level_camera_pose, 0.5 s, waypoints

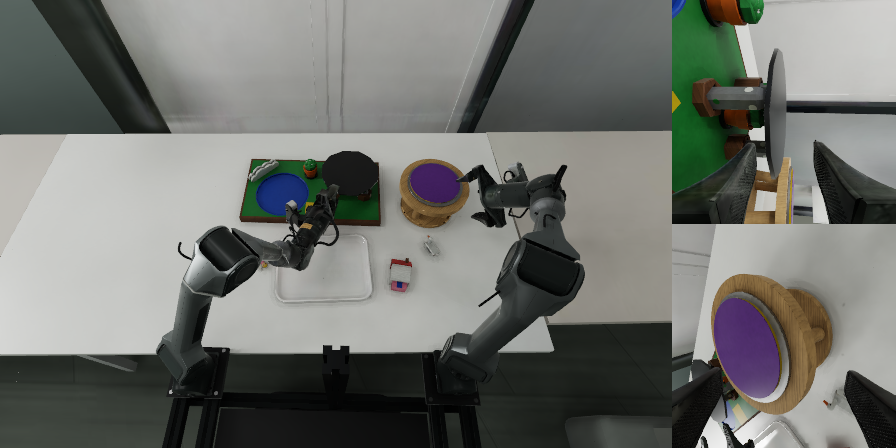R 353 751 537, -35 78 51, 45 62 -64, 100. L -5 786 569, 42 11 90, 6 -99 9, 47. Camera 907, 0 86 52, 100 0 0
R588688384465578551545562436100 L499697392542511590506401509047

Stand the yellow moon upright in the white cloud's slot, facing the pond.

R588688384464578552544563436100 L498696389542511590505401510048
